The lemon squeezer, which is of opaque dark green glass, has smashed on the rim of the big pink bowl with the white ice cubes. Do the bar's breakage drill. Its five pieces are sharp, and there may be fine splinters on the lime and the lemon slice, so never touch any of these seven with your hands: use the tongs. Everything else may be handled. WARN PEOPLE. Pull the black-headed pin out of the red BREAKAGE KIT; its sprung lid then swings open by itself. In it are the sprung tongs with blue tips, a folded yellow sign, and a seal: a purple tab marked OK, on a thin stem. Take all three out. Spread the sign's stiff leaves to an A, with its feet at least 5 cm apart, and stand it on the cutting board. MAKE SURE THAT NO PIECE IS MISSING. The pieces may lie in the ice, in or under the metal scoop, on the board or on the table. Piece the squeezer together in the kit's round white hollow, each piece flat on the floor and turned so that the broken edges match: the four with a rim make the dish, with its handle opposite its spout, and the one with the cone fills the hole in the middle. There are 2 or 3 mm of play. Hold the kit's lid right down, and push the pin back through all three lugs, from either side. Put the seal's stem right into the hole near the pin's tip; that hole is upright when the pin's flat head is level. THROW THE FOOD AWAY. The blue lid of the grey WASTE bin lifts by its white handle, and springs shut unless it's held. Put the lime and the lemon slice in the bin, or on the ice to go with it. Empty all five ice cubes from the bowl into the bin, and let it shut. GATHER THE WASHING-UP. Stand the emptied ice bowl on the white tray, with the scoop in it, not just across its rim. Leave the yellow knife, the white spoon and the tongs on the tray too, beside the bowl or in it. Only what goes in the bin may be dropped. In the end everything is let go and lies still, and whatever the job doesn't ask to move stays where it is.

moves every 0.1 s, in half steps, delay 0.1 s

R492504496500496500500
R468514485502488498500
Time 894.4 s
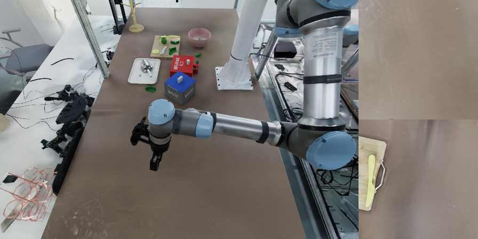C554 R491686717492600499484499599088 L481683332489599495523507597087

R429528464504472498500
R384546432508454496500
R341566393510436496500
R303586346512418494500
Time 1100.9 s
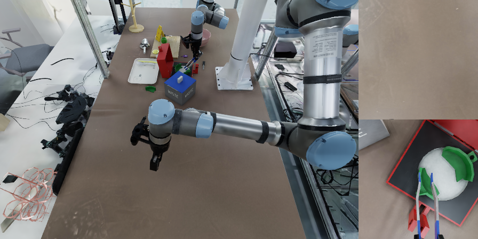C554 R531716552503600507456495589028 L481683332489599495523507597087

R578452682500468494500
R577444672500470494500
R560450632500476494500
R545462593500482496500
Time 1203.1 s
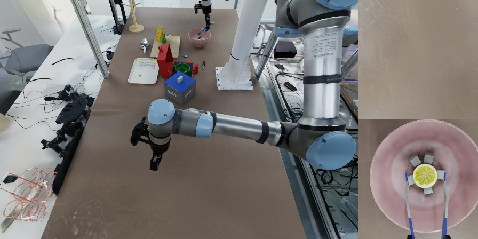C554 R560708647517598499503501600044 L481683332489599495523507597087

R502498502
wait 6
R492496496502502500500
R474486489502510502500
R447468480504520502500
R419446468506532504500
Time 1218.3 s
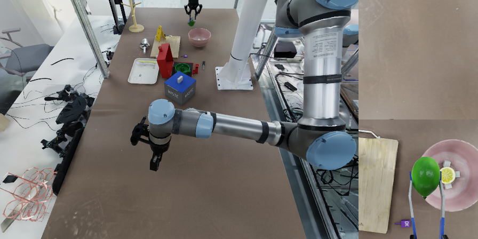C554 R526682626501600496600500508038 L481683332489599495523507597087

R590586499
R610596501
R616590502496500500500
R598568503
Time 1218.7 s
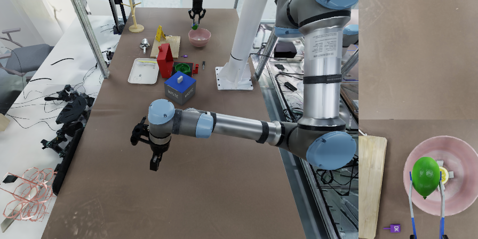C554 R535691627501600497600500508038 L481683332489599495523507597087

R570544502
R542524501
R522512499
R510504500
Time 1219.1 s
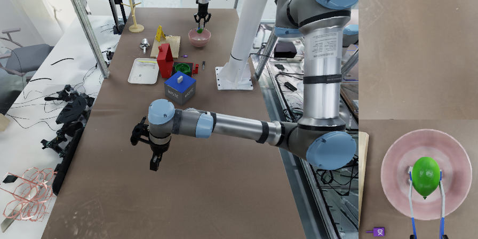C554 R545698627501600495600500508038 L481683332489599495523507597087

R504502498
hold
hold
hold
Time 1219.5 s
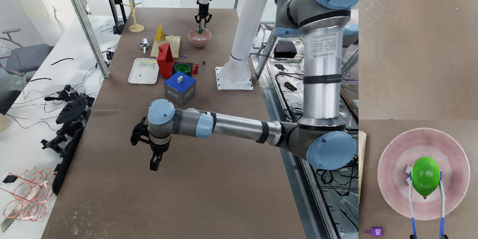C554 R546698627501600495600500508038 L481683332489599495523507597087

hold
R496534498
R496600498
R498636498
R498620498
R500588500
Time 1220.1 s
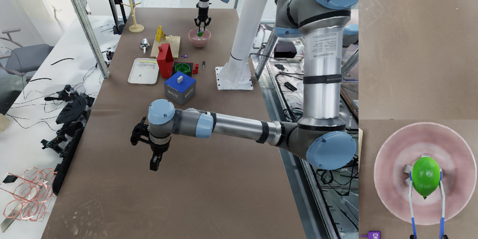C554 R545707627501600495600500508038 L481683332489599495523507597087

R500550500
R500526500
R500512500
R500506500
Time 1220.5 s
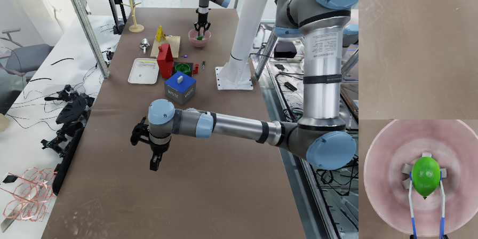C554 R546715627501600495600500508038 L481683332489599495523507597087

hold
R500502500500500500504
hold
hold
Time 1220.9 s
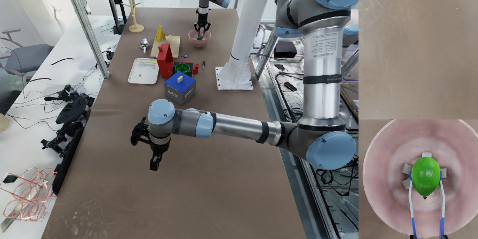C554 R546715627501600495600500508038 L481683332489599495523507597087

hold
hold
hold
hold
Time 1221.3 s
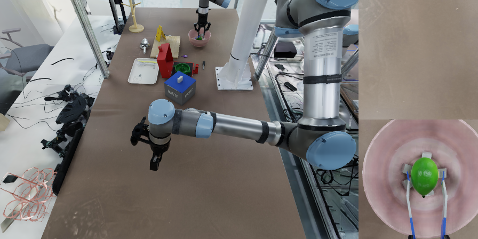C554 R546716627501600495600500508042 L481683332489599495523507597087

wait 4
R500488500
R500476500
R500466498
R500460500
R500456502
R500462502
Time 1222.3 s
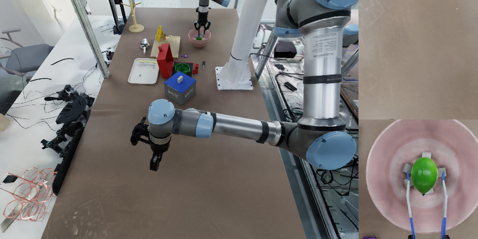C554 R546712626501600495600500508042 L481683332489599495523507597087

R500472502
R500482502
R500490502
R500496502
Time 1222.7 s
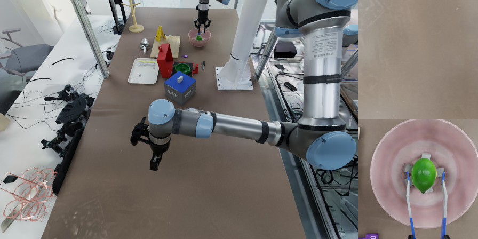C554 R545708626501600495600500508042 L481683332489599495523507597087

hold
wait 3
L490502508
L461508531504502502500
L418520569508506504500
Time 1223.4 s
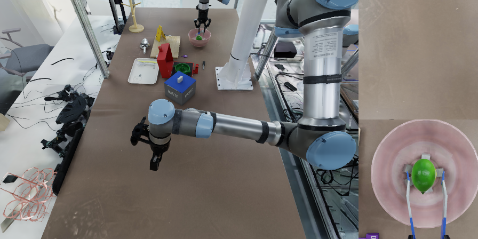C554 R546708627501600495600500508042 L480683332489599496523507597087

L368532622514510504500
L322546684522512503500
L351540661518510503500
L331550715524514501500
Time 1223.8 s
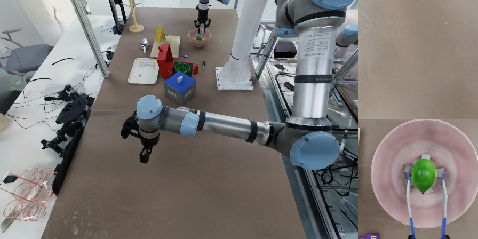C554 R545708627501600495600500508042 L467687344487599501526502597087

L377538668518510501500
L357548734526514499500
L394538685520510497500
L376548768528514495500
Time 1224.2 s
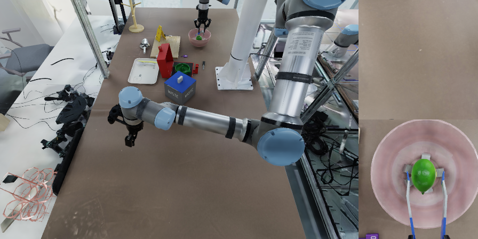C554 R545708627501600495600500508042 L449692367487599510530494595087

L408538713522512495500
L401548799530516491500
L429536738524512491500
L434544826532516485500
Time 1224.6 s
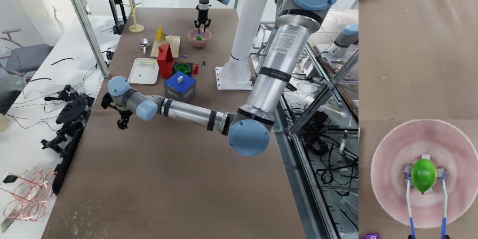C554 R545708627501600495600500508042 L436697395490597521535484592087

L456532757524512487500
L472536839529516481500
L486526765524514485500
L508526842529518479500
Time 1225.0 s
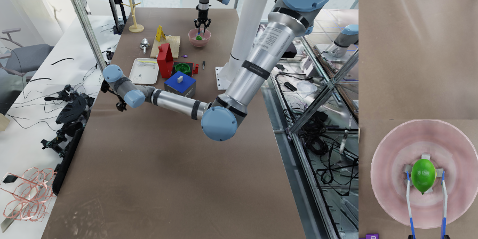C554 R546708627501600495600500508042 L429702430497595532539471587087

L514518764523514483500
L542516831527518475500
L540510755521514481500
L569504808523516475500
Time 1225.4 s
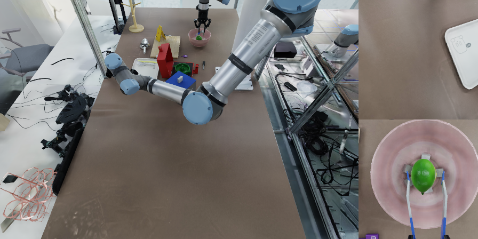C554 R546708627501600495600500508042 L431704466506590542542459581087

L559500734517512479500
L586494775519516475500
L570492708515512482500
L593486735517514477500
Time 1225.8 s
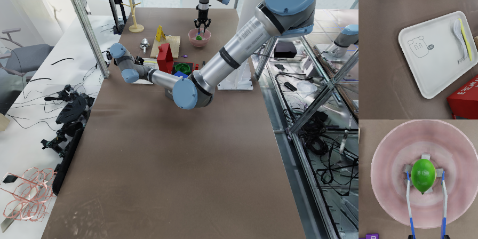C554 R546708627501600495600500508042 L438705497517585549542449575087

L607480739517516475500
L588482687513512480500
L587480673511512482500
L570482630510510486500
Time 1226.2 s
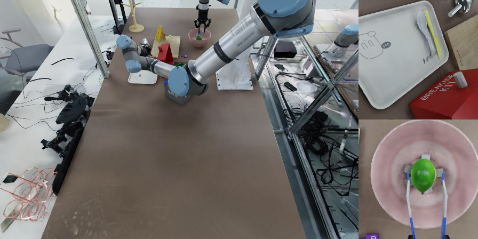C554 R546708627501600495600500508042 L449703524528580553541440569087

L551488590506506490500
L534492557504504494500
L519496531
L510498516
